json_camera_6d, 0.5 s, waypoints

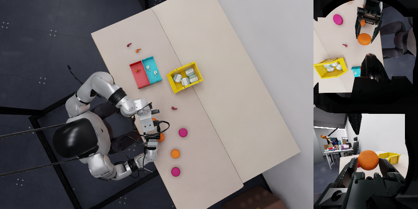R -23 92 943, 3 -100 -9, 100 2 8, 49. L -46 50 872, 7 27 96, -97 25 0, 0. Camera 1077, 0 -8 -100
{"right": {"position": [-0.023, 0.092, 0.943], "rotation": [0.078, 0.096, -0.992, 0.996, 0.021, 0.081], "gripper": 0.049}, "left": {"position": [-0.046, 0.050, 0.872], "rotation": [0.235, 0.930, -0.282, -0.969, 0.247, 0.005], "gripper": 0.000}}

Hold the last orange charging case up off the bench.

{"right": {"position": [-0.042, 0.066, 0.933], "rotation": [0.051, 0.151, -0.987, 0.986, -0.167, 0.025], "gripper": 0.006}, "left": {"position": [-0.046, 0.050, 0.872], "rotation": [0.235, 0.927, -0.292, -0.969, 0.247, 0.007], "gripper": 0.000}}
